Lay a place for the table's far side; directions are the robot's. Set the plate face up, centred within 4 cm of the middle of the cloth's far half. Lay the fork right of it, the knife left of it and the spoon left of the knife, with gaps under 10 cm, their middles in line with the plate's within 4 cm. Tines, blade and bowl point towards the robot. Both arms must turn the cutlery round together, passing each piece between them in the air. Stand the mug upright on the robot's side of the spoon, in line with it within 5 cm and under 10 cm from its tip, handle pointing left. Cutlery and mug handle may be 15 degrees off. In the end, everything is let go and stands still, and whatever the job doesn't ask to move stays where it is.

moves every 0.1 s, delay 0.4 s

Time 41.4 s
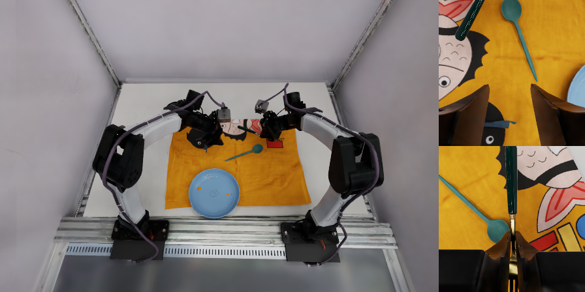C560 R537692379436571530547506588007 L500686369582558504507496400053

R518498520506533499495 L507508492503484505485
R516498520506533499495 L505510494503484504500
R513499519507533499495 L503510497503485504500
R512499518507533500495 L502509499503485503500
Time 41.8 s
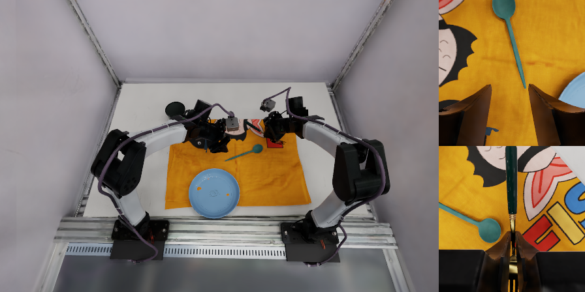C560 R543694381450572548573505569007 L504691363577564510516496401034

R512500518507534500495 L501507502503487503500
R512499518507534500495 L500508502503488502500
R511500518508534500495 L499508503503489502500
R511503516507534499495 L497510503502490502500
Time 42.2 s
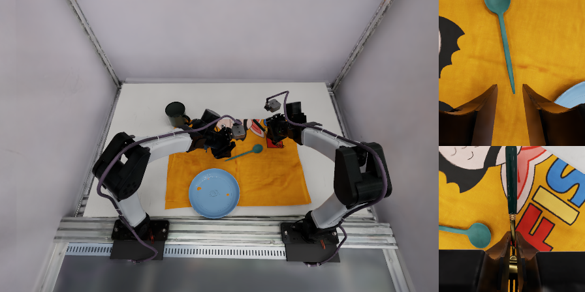C560 R547698382465574557587503549007 L506695359573567515524496403033

R510509514506530499495 L497510503501491502500
R510513513505526499495 L497510503501492502500
R509513512505519499495 L497510502501493502500
R508512510504514499495 L496512501501494503500
